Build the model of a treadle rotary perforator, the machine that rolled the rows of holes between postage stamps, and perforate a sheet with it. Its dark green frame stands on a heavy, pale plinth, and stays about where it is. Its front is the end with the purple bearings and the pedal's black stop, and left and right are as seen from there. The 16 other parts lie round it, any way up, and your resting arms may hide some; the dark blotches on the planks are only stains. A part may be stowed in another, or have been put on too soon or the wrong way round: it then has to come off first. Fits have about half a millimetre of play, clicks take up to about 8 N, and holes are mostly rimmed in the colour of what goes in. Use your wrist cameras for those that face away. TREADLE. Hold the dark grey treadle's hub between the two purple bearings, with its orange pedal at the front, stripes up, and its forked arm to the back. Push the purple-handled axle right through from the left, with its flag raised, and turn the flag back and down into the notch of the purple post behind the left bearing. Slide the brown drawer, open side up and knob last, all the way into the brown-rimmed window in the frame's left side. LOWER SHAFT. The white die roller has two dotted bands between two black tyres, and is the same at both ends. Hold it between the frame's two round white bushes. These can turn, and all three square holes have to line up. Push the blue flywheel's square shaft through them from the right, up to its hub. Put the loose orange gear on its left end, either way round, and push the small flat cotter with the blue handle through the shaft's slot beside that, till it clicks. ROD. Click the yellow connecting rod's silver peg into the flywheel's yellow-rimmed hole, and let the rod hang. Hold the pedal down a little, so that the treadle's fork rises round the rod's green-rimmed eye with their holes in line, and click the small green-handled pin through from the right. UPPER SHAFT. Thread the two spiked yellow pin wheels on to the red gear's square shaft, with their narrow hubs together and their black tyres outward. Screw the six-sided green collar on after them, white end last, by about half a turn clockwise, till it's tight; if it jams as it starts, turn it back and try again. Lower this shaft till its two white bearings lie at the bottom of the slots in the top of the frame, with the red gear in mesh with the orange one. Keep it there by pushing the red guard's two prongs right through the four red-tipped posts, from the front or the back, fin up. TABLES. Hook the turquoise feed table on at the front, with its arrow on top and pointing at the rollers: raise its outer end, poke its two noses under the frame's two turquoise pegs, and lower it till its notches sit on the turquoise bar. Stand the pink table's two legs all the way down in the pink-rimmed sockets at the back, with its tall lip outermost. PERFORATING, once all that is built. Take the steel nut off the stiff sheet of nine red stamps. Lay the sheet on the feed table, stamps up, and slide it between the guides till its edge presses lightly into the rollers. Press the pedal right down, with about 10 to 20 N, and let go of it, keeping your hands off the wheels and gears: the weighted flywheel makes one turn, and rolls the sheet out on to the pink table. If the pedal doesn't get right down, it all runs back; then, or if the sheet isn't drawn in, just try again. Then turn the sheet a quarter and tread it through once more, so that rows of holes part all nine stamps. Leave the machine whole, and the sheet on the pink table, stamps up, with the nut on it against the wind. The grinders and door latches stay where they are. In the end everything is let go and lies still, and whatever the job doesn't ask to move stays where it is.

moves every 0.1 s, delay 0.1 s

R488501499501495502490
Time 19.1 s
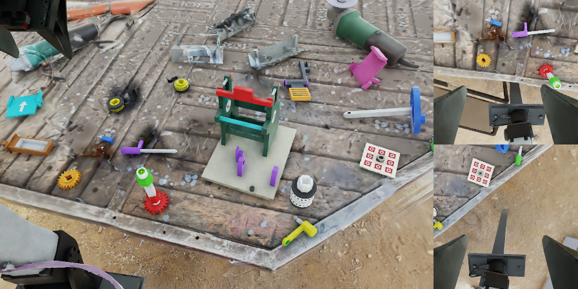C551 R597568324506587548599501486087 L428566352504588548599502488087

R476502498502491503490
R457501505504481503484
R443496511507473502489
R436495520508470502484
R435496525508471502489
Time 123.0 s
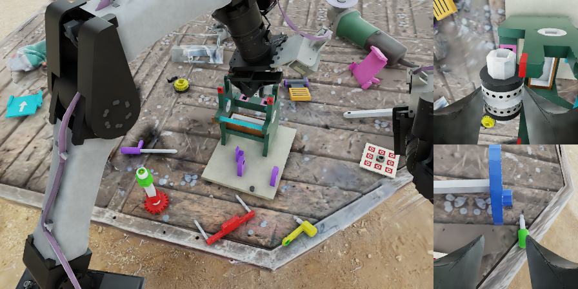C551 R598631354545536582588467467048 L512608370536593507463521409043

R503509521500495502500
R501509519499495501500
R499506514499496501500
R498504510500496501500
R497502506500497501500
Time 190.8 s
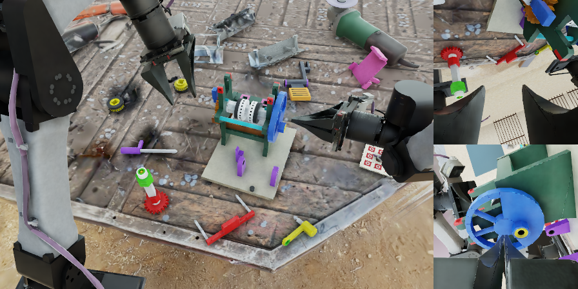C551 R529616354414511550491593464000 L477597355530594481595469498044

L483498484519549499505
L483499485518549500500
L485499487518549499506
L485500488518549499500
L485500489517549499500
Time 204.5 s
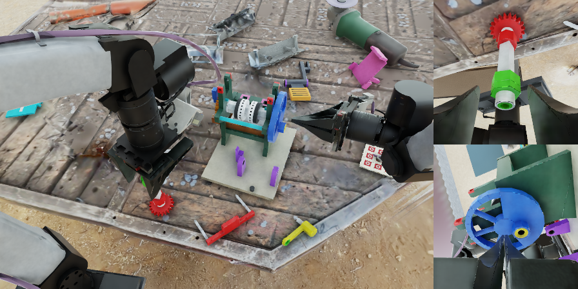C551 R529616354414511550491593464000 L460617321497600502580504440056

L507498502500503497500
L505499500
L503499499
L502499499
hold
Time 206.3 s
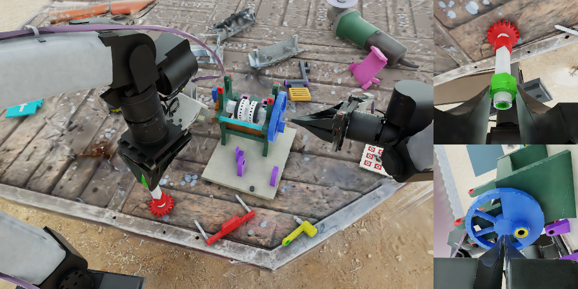C551 R529616354414511550491593464000 L463616322500600503578502437028

L496506495498500502490
L492511490496500504490
L496507494497487502490
L499502499499473501490
L500502499499463500490
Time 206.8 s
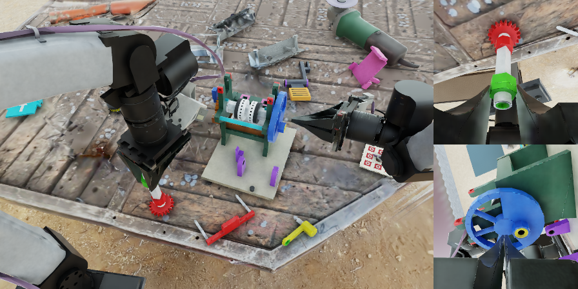C551 R529616354414511550491593464000 L462616322499600504581503441028

L500503499499456500490
L500503500499454500490
L499502500499452500490
L497502500500452500490
L496502500500452501490
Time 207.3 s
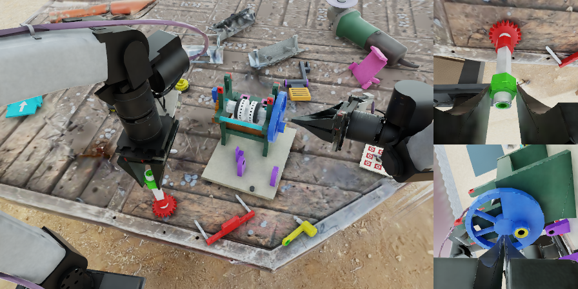C551 R529616354414511550491593464000 L463616322498600502599502488028

L495502498500452501490
L494502497499452502490
L493503497499451502490
L493503496499451502490
L492503496500451502490
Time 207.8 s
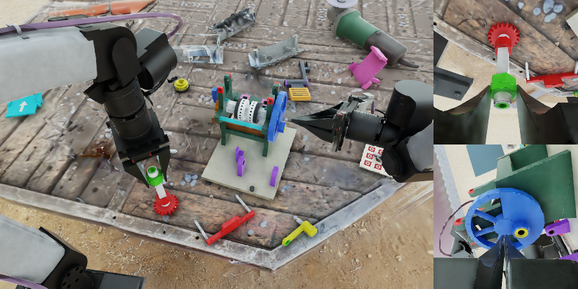C551 R529616354414511550491593464000 L464616323497600501590502544028

L493503497500451502490
L492504497499451502490
L491505497499451502490
L491505497499451502490
L491504497499451502490
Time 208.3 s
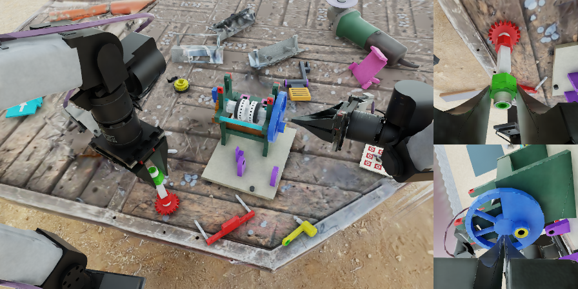C551 R529616354414511550491593464000 L463615323497600499551502586028

L491505497498464502490
L492505497498477502490
L492506496498488502490
L492506494499494502490
L491506494499496502490
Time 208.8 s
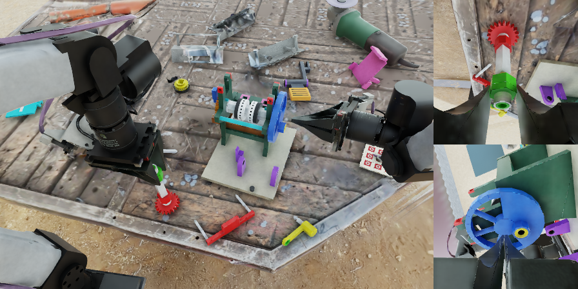C551 R529616354414511550491593464000 L463615324497600498519502598028

L491506493498498502490
L493504496
L495504497
L496503497
L496503498
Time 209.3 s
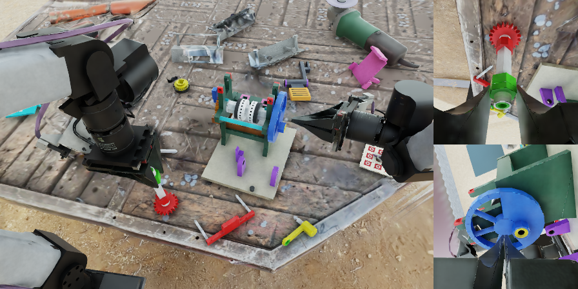C551 R529616354414511550491593464000 L462616323497600498517502599028

L496503498
L497503498
L497503498
L497503498
L499502499500500501490
L500500500
hold
L501500500
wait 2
L502499501
L502499501
L502499501
L502498501
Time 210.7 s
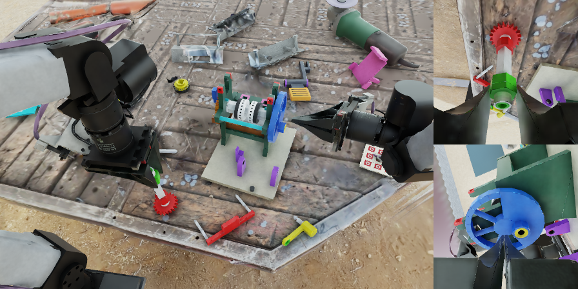C551 R529616354414511550491593464000 L462616323497600498515503599028

L503498501
L503498501
L505498503
L505497503
L505497503
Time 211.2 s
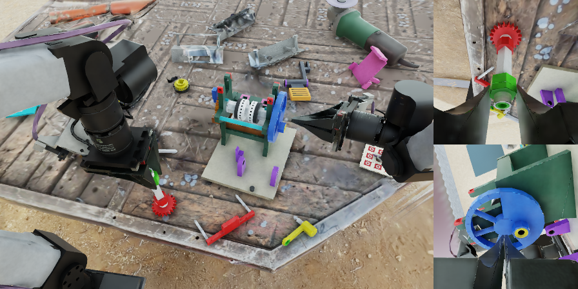C551 R529616354414511550491593464000 L461616322496600497515503599028

L505497504
L505496504
L504496504
L504495503
L504495503
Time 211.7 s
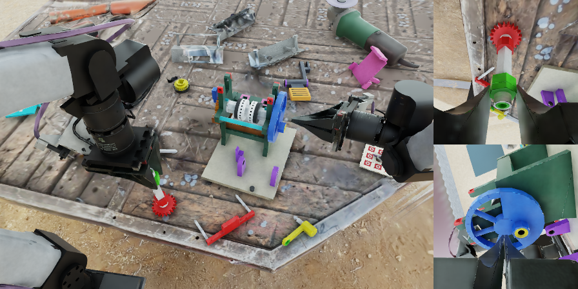C551 R529616354414511550491593464000 L461616322495600496515504599028

L504493503502500497490
L504492504502500497490
L505490504502500497490
L505489504502500496490
L506489505502500496490
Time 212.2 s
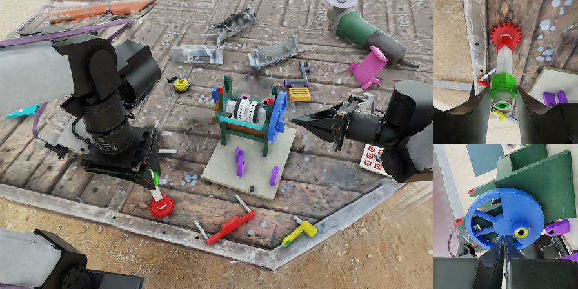C551 R529616354414511550491593464000 L461615322494600496516505599028

L506490505502500496490
L507491505502500496490
L507492505502500496490
L507493505502500496490
L506493505502500496490
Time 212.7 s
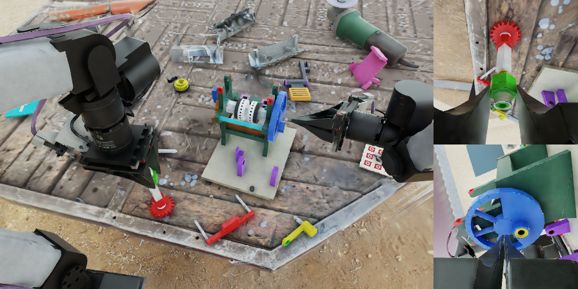C551 R529616354414511550491593464000 L461614322494600496516505599028

L506495503502500496490
L505496501501500496490
L504497500
L503497500
L502497501
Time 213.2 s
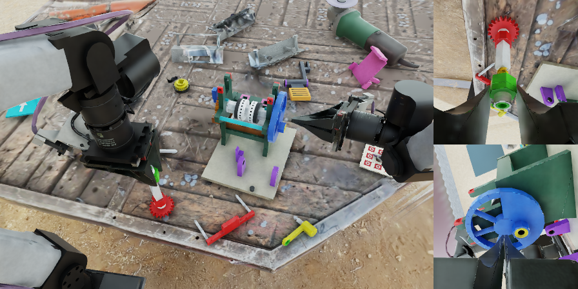C551 R529616354414511550491593464000 L462613322495600496516504599028

L501498501
hold
hold
hold
hold
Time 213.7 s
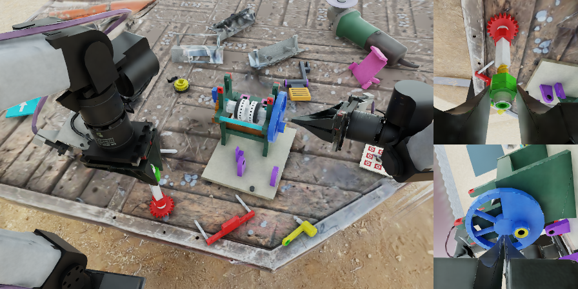C551 R529616354414511550491593464000 L462613322497600497516504599028

hold
L499499500
hold
L499494499502500500490
L498489499503500499490
L497487500503499499490
L495488500
L495489500
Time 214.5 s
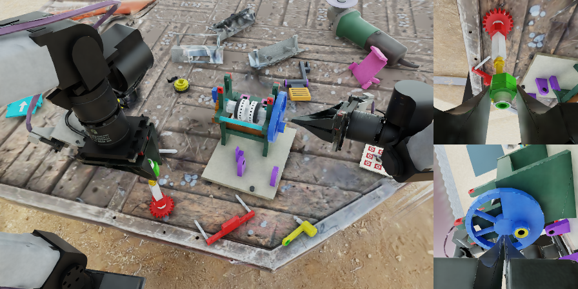C551 R529616354414511550491593464000 L462610323499600501515499599028

L496488499499499501490
L489490505498497502490
L481492511496495502490
L468508518495489503490
L460523521494486503490
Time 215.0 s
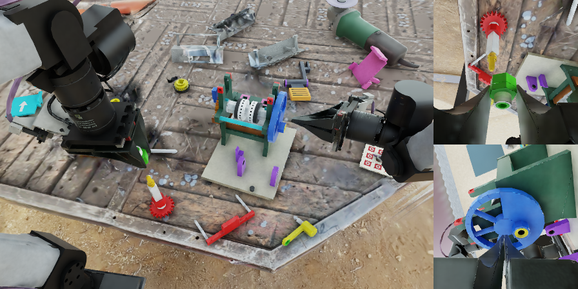C551 R529616354414511550491593464000 L457604326499600501507499600028

L458542519494486502490
L460557514493487502490
L466562510493490504490
L471560510494491505490
L477557503494493504490
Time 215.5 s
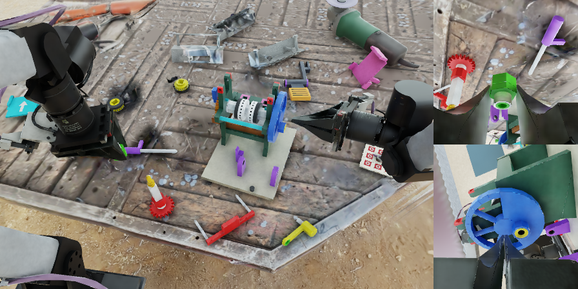C551 R529616354414511550491593464000 L442618339499600504484496599028

L481556496492495504490
L488547488491498503490
L493538485492500503490
L495526484493500503490
L496520485493500503490
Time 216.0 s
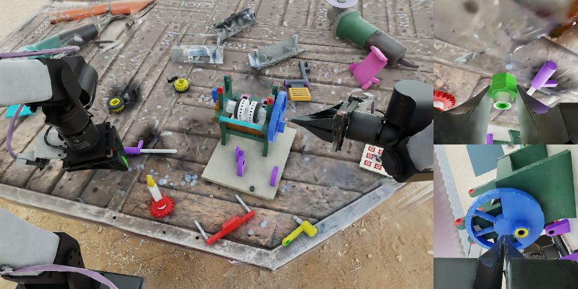C551 R529616354414511550491593464000 L437633343497600503478496597028

L499516486494500501490
L502515486494500499490
L502514485493500499490
L502513486493500499490
L501513486493500499490
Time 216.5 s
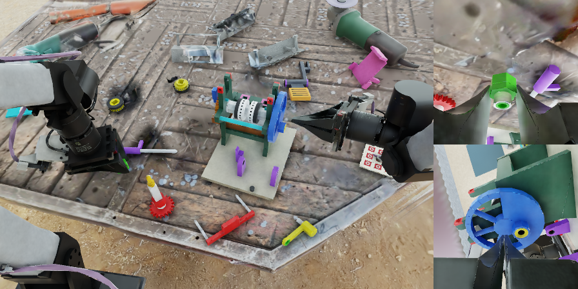C551 R529616354414511550491593464000 L437635343498600503478497597028

L501512487494500500490
L500512487494500500490
L500512487494500500490
L500510488495500500490
L500506492497500500490
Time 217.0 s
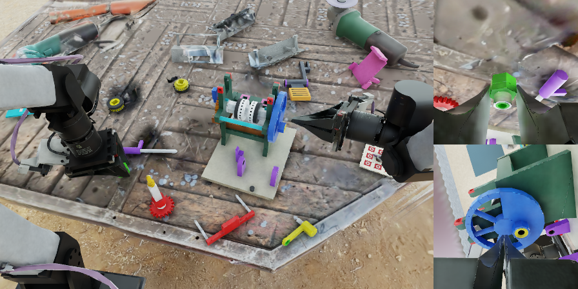C551 R529616354414511550491593464000 L437637341498600500478500597028

L500503496
hold
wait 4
L500501501
hold
L500503501
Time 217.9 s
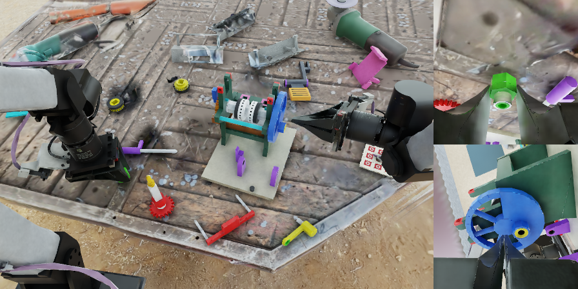C551 R529616354414511550491593464000 L437638339498600497478502597028

L500504501
L500506500
L500506499
L500504500
L500500500
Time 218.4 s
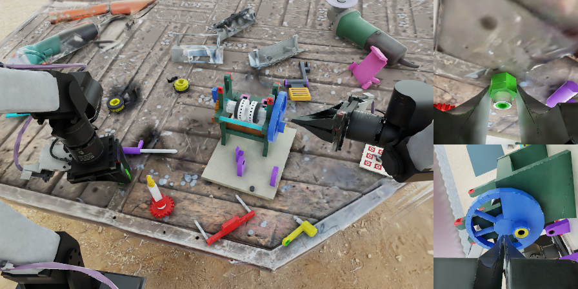C551 R529616354414511550491593464000 L437640339498600498478502597028

hold
L500499500
L500498500
hold
L500498501501500500514
L500498502501500500514
L500498501501500500512
L500498501
L500498501
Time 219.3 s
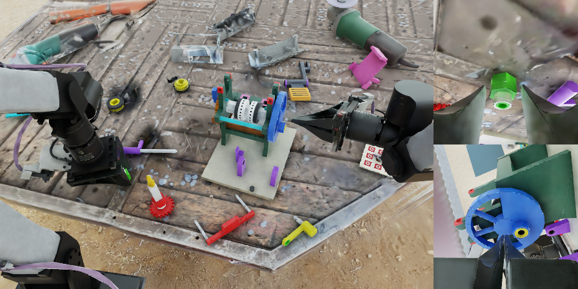C551 R529616354414511550491593464000 L437640339498600498478502597041

L500498501
L500487507504500500500
L500475514507500500500
L502465514507501500500
L505459515507503500500
L508462517505509500509
L510466521505515501509
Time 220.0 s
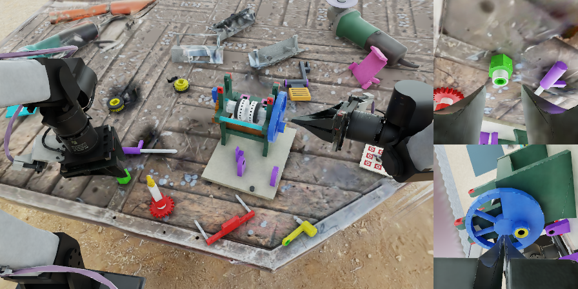C551 R529616354414511550491593464000 L437631340498600500478500598043

L512471536508525504513
L513478545510533507508
L515485547511539509511
L515487546511542509507
L516489547511543510511
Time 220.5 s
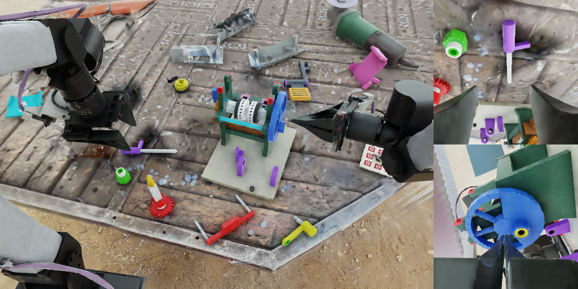C551 R529616354414511550491593464000 L443621355497599512511488599061

L517491547511543511508
L518493546511544513511
L518493546511544513507
L517494547511543514507
L517495547511543515500
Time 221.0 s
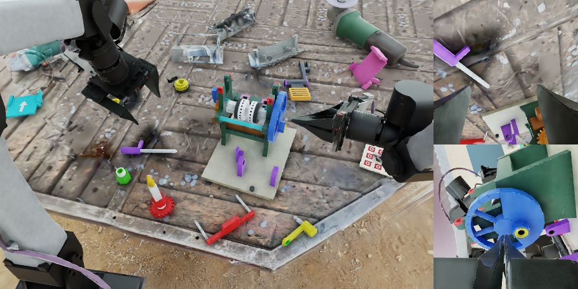C551 R529616354414511550491593464000 L450618374498596528560479577077

L518497547512542517500
L519498548512542517500
L516505543510541517500
L513513539508541516500
L513515540509540517500
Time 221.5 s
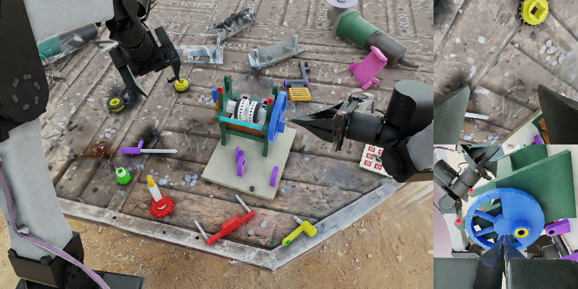C551 R529616354414511550491593464000 L458619392501591541592483535080

L517512544511541518500
L519511541511536516500
L518511537510531514500
L513514527507521510500
L509514521504513506500
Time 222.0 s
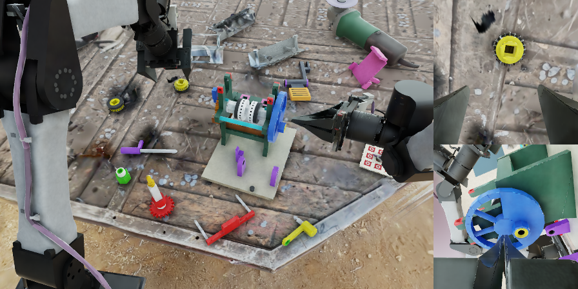C551 R529616354414511550491593464000 L462625406506586550600498492080

L508511514502507503500
L509507512503505502500
L508502511503503501500
L508501508502503501500
L508501507
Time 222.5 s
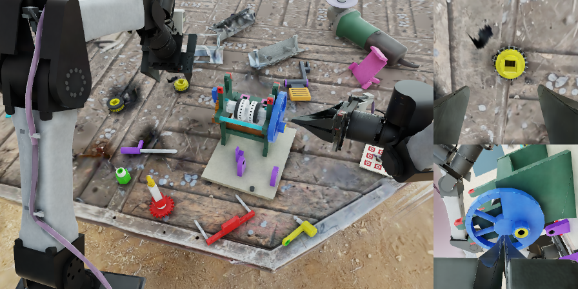C551 R529616354414511550491593464000 L463629409506586551599502485080

L508501507
L508501506
L508502506
L507502504
L505501502
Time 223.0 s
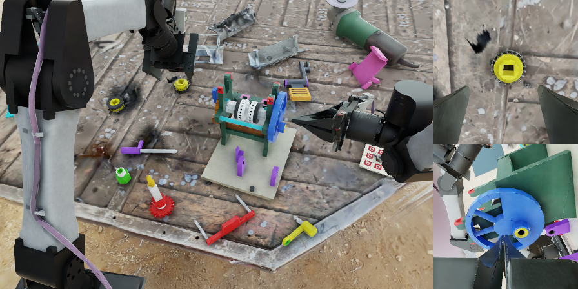C551 R529616354414511550491593464000 L464629410507585552599502483080

L502500501
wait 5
L496509497498500499500
L493518494496500498500
L495524496496501497500
L495530496496502498500
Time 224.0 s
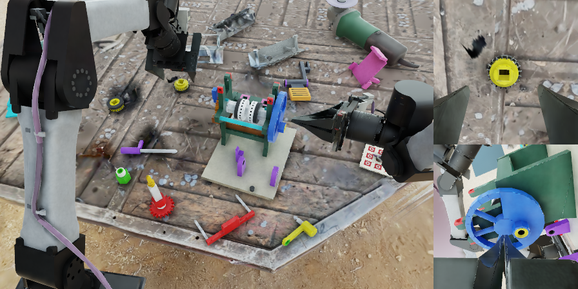C551 R529616354414511550491593464000 L466629411508584553598502482080

L495525502498502498500
L496515507500501498500
L496510505
L495507504
L497504502500500500500
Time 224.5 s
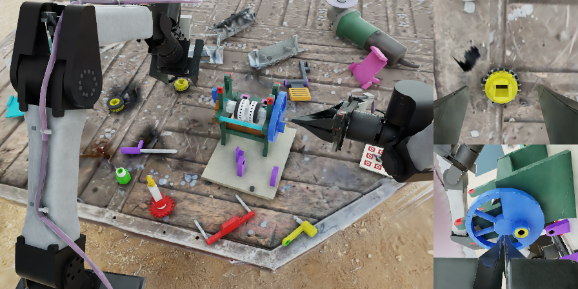C551 R529616354414511550491593464000 L466635413511584553598500480080

L499501502500500501500
hold
hold
L498501499
L497502499
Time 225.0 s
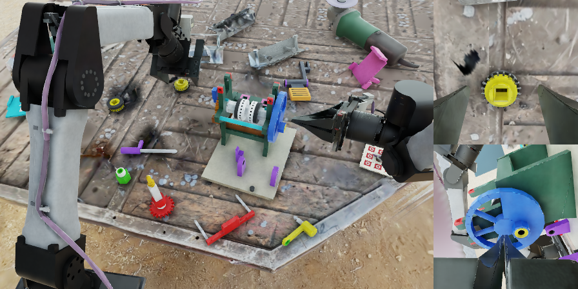C551 R529616354414511550491593464000 L467635414511584554598500479080

L498502499
L499502499
hold
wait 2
L499500500500500501460
L499500500500500501460
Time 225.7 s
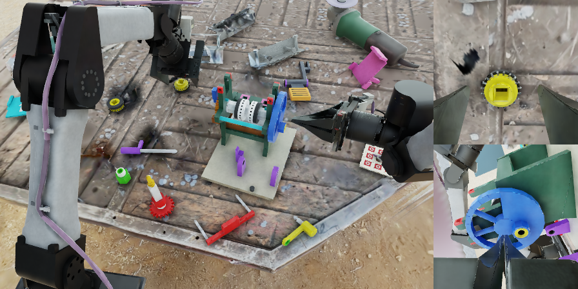C551 R529616354414511550491593464000 L467636414511584553598501479071

L500500500500500500460
L500499500500500500460
L500499500500500500460
L500499500501500500460
L500485500502500500490
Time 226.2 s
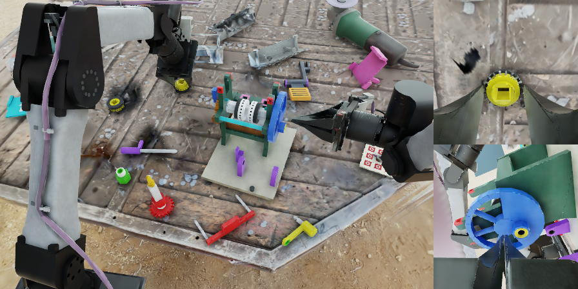C551 R529616354414511550491593464000 L466636414510584553598501479046

L499471499504500499490
L499461496503498498490
L500451493503496497490
L499445477500492497490
L499441462499488496490
L498437449499483495490
